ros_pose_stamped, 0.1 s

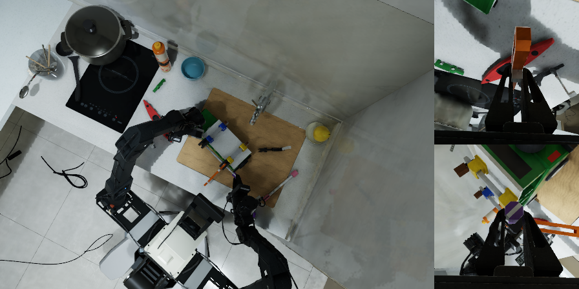R 343 -14 165, 60 61 -52, -68 5 -73, 17. L 346 320 116, 3 28 -96, -90 -41 -15, 8. Camera 237 8 1458, 12 10 -99, 65 -76 1
right_pose: {position: {x: 0.3433, y: -0.0141, z: 0.1651}, orientation: {x: -0.688, y: 0.536, z: -0.058, w: 0.486}}
right_gripper: {position: 0.0168}
left_pose: {position: {x: 0.3458, y: 0.3202, z: 0.1158}, orientation: {x: -0.837, y: 0.529, z: 0.061, w: 0.130}}
left_gripper: {position: 0.0078}

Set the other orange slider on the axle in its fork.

right_pose: {position: {x: 0.3433, y: -0.0140, z: 0.1651}, orientation: {x: -0.687, y: 0.536, z: -0.058, w: 0.486}}
right_gripper: {position: 0.0000}
left_pose: {position: {x: 0.3360, y: 0.3033, z: 0.1240}, orientation: {x: -0.877, y: 0.465, z: 0.053, w: 0.110}}
left_gripper: {position: 0.0000}
